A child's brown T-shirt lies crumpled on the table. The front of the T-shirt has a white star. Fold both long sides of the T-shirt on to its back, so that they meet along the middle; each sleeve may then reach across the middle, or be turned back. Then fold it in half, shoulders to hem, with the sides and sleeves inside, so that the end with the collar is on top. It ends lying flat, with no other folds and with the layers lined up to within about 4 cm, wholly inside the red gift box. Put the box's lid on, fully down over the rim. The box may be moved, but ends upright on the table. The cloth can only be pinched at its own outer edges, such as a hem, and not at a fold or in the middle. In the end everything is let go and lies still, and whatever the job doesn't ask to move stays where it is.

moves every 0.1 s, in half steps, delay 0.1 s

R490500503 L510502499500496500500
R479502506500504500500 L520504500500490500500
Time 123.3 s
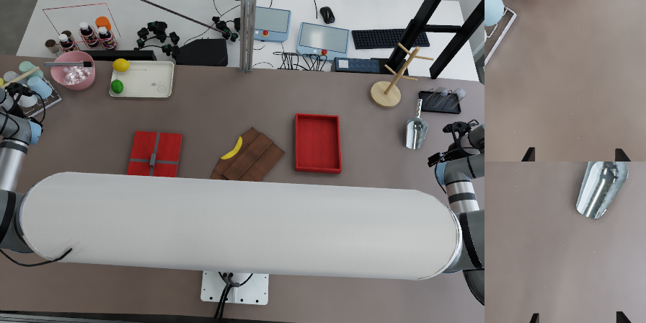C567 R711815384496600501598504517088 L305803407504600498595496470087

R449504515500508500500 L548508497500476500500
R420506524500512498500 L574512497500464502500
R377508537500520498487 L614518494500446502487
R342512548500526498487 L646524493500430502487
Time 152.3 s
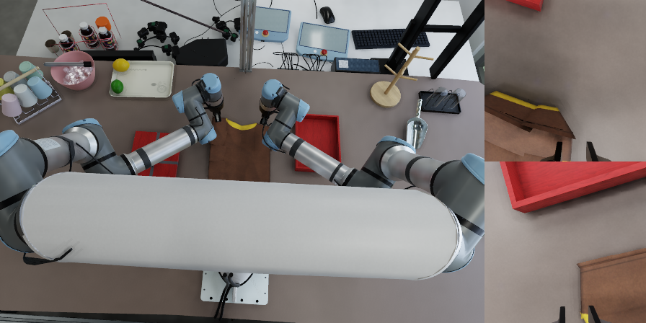C567 R540846450499599513474513404030 L482846453502599513482487598030

R516430444489414493500 L435426454489580507500
R521440432485394491500 L418432442485602510500
R522454415485378491505 L404446427485618510500
R522466403485368491500 L395458414485628510500
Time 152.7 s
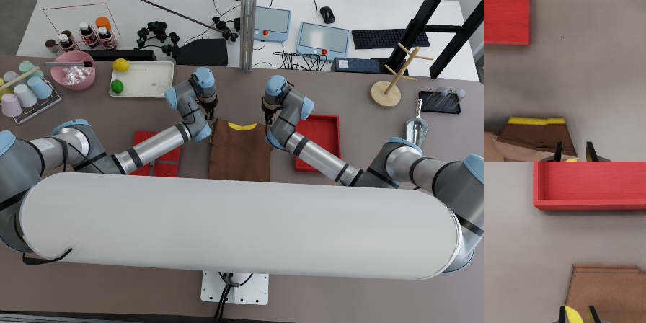C567 R542837444498600508510508401030 L475837447502600508517492598030

R518482382487366491505 L391472394487634509500
R516496364489364493505 L387482379489634507500
R508514336491368493500 L387492361493632507500
R503528315493370495500 L390500346494628505500
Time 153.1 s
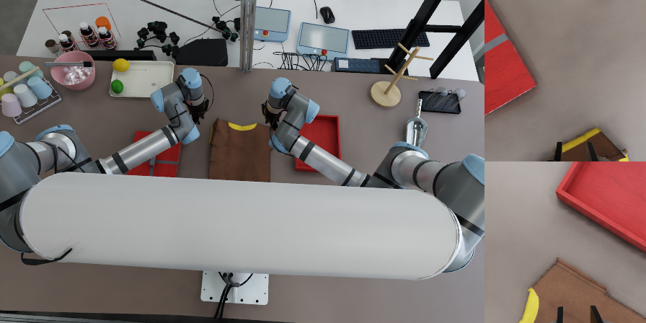C567 R544835430499600502561502421035 L461833435501600502566498575030

R500536303496374496500 L402508349496614502500
R497542295498378498500 L413510360498602502500
R497540311498392500500 L433508390498578500500
R497536327500404500500 L451508416500558500500
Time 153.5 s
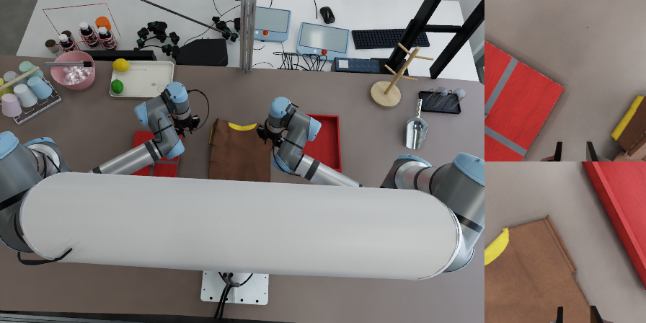C567 R544839407500600500592500462035 L450834418500600500593500537030

R496528366500426500500 L468506445500536500500
R498522398500444500500 L482504466500522500500
R499516434500464500500 L492504481500512500500
R500510460500478500500 L497502488500506500500
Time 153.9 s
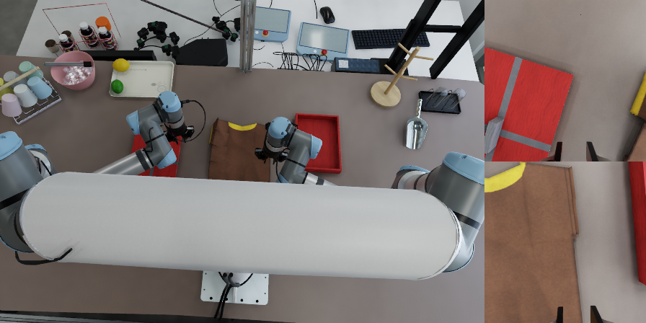C567 R543842392500600500600500491035 L446834412500600500597500523030

R500506476500488500500 L499502494
R501504486 L500502496
R499502492 L500502498
R499502494 L500502498
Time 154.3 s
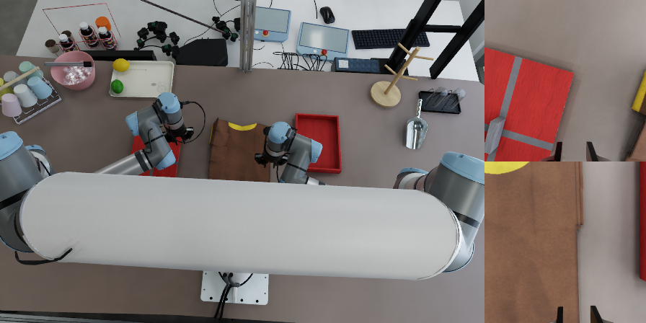C567 R543843389500600500600500495035 L446834411500600500598500522030

R500502496
hold
hold
hold
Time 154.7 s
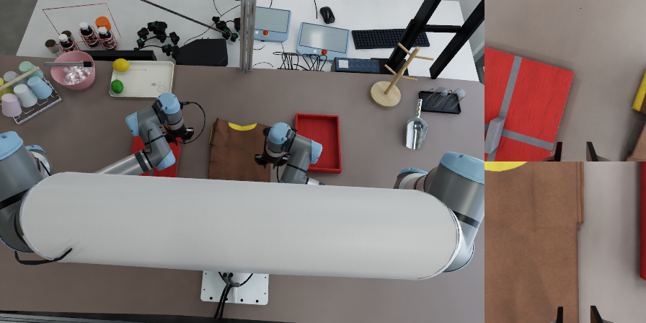C567 R543843389500600500600500496035 L446834411500600500598500522030

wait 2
R502506502
R502514502
R506534503
R508554503
R510572503
R510586503
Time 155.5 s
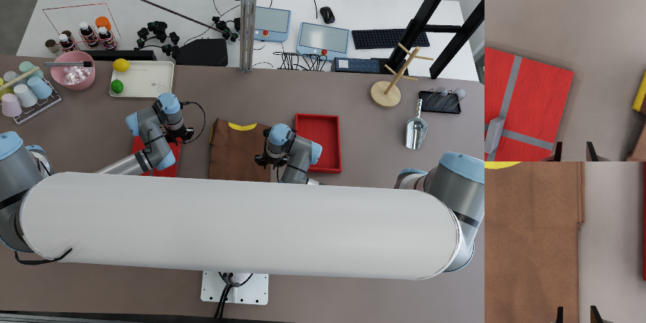C567 R543847389500600500600500496035 L446834411500600500598500522030

R510580503
R508574503
R506556501
R504542502
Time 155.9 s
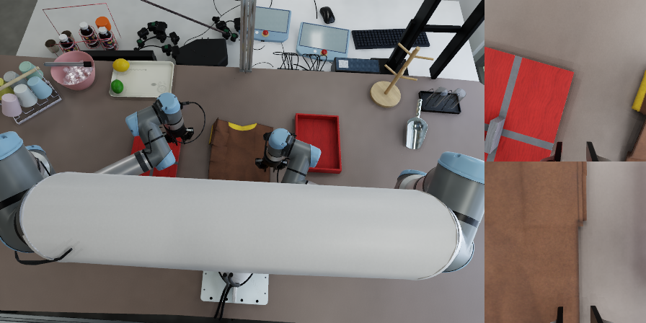C567 R544856389500600500600500496035 L446834411500600500598500522030

R502526500500502500465
R502516500500502500465
R502508500500500500465
R502506500
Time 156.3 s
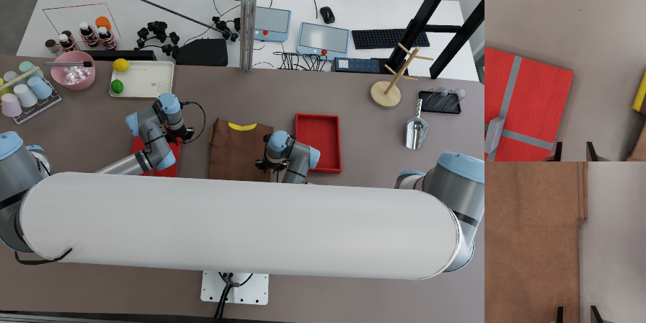C567 R544859389500600500600500496024 L446834411500600500598500522030

R502504500500500498476
R502502500500500498489
R502502500500500498489
R500500500500500500489
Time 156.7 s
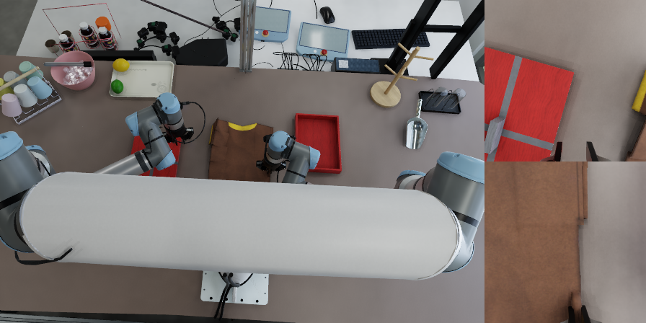C567 R545860389500600500600500496011 L446834411500600500598500522030

hold
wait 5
R496492500
R494486501
R488466501
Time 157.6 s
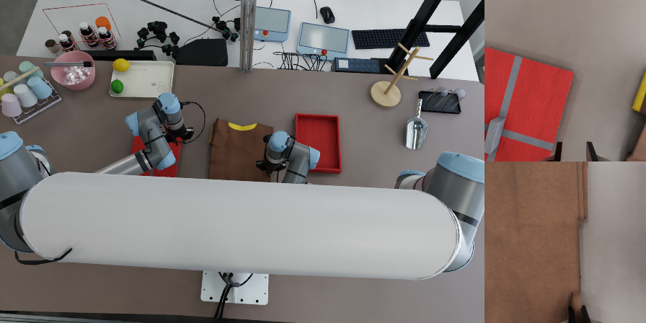C567 R544860389500600500600500496011 L446834411500600500598500522030

R482448502
R468422503500500498490
R458400504
R442388506499500492490
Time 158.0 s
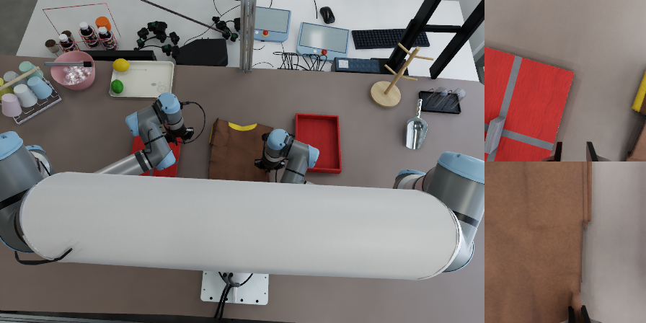C567 R541853389500600500600500496011 L446834411500600500598500522030

R430380505499500488490
R416392506500500478490
R404402508499500470490
R396436506498500462490
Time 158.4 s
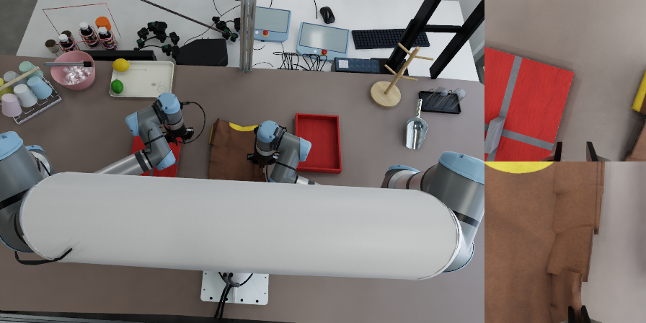C567 R532839390506600500600494496011 L446834411500600500598500522030

R392466503497500454490
R402508502497500450490
R412540501499500448490
R434560501497500454490
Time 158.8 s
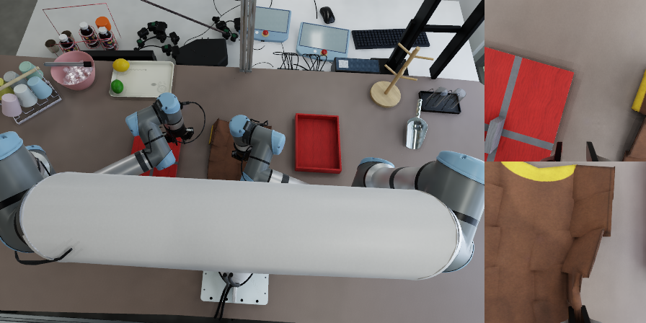C567 R520837391524597499597476496011 L446834411500600500598500522030

R454572501498500460490
R474564499499500470490
R488554499500500478490
R496536498501500486490
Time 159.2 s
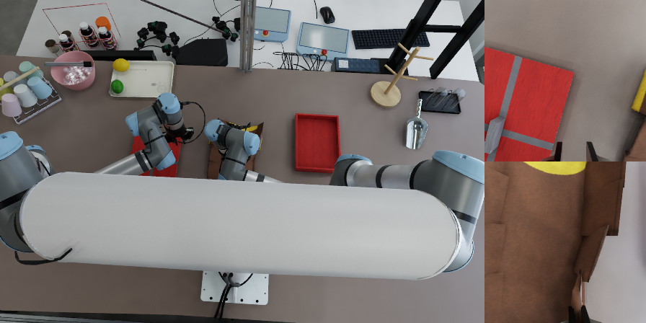C567 R514845391539592498592461496011 L446834411500600500598500522030

R500522498499500490490
R500512498
R500506500
hold
